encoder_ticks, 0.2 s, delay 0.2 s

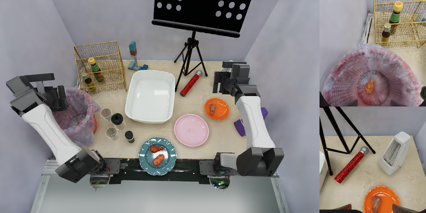R joints -1 73 71 -40 -1 0, 341 -308 230, 75 1 -67, 0 -100 -1, 74. L joints 43 67 87 -74 20 28, 200 438 284, 64 12 -76, 15 -99 -3, 61. Camera -169 -5 954, 49 1 -87, 1 -100 0
2037,2880,2861,1591,2037,2047,74,2537,2814,3038,1205,2280,2370,61

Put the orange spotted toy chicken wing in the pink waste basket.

2037,2880,2861,1591,2037,2047,74,2335,2778,3063,1130,2181,2265,61
